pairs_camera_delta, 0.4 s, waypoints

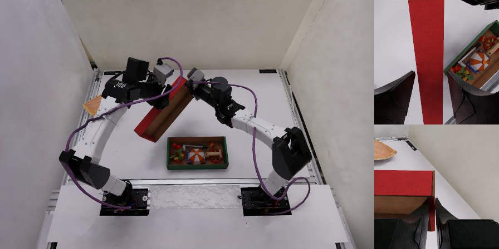R 1 -175 876, -72 -57 40, 63 -78 3, 9. L -97 -103 831, 53 -11 84, 71 59 -38, 54. Camera 937, -1 -51 -86

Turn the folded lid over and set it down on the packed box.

R: position x=+0 y=+0 z=+0 rotation rx=-0.1 ry=+0.1 rz=-0.1 grip=-9 | L: position x=-1 y=+1 z=+4 rotation rx=-0.6 ry=-0.5 rz=+0.0 grip=-1
